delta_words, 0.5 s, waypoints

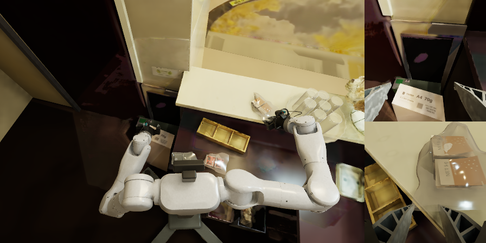R 483 1021 544, -36 74 57, 85 1 52, 30. L -189 1145 569, 7 61 79, 99 2 -11, 83. Camera 1279, 0 89 46, 100 0 0

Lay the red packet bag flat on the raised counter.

R right 21 up 12 near 31 tipaway 0 open 1
